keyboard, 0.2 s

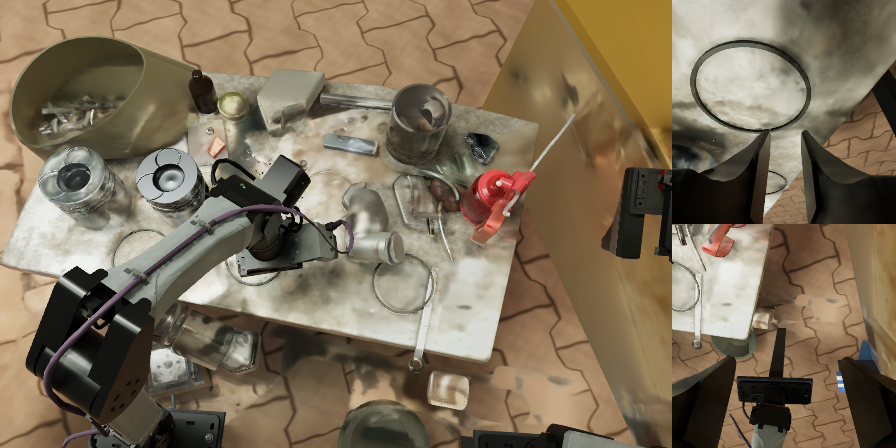R 394 584 203, -1 90 44, 100 3 -4, 87. L -125 830 245, 7 100 0, 11 -1 -99, 25. Camera 888, 1 93 36, 100 -2 0

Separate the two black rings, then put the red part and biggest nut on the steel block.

L> f3 s9 k1 e3 j1 x1
